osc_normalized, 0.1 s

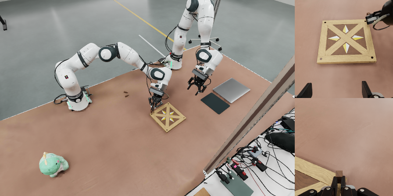R 399 -39 56, 35 -64 -68, -87 -50 2, 10. L 496 270 177, 6 -62 -79, -100 -10 0, 80. Camera 1061 -512 1104, -56 36 -75, 53 85 1

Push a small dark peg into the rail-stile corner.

[0.003, -0.007, -0.011, 0.000, 0.000, 0.000, 1.00, 0.000, 0.000, 0.000, 0.000, 0.000, 0.000, -0.78]
